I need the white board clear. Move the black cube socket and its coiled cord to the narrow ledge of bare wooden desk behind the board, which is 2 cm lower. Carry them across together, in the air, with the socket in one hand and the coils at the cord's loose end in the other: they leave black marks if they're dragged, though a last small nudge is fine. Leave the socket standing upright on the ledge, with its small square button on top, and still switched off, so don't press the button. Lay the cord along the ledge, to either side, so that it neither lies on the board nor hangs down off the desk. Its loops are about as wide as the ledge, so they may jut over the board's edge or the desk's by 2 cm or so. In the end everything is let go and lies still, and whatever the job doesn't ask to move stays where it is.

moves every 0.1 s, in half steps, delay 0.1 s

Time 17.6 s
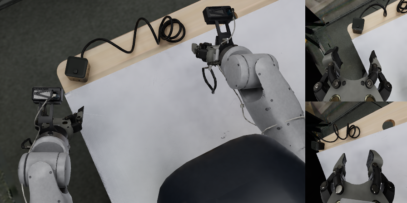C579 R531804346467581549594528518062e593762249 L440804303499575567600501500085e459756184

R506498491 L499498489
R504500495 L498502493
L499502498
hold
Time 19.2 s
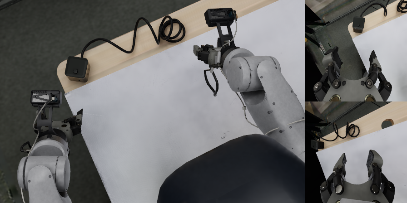C579 R532803345467581549594528518062e594762248 L440803301499575567600501500085e459756182

done
